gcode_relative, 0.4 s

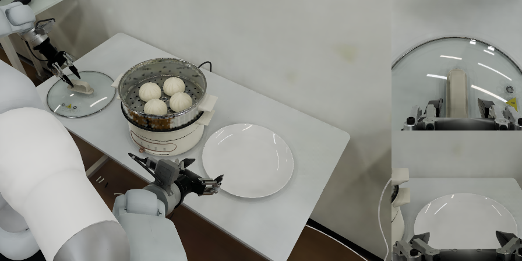R 334 -313 223, 87 0 -50, 1 -100 0, 90. L 458 422 72, 15 -47 -87, -95 -31 0, 51. Camera -96 -581 966, 53 38 -76, 58 -81 0

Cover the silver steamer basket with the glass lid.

T1 G91 G1 X0.0 Y0.0 Z0.0 A0.0 B0.0 C0.0 S90.3
T2 G91 G1 X2.9 Y-5.6 Z-10.3 A0.0 B-0.2 C0.0 S0.0
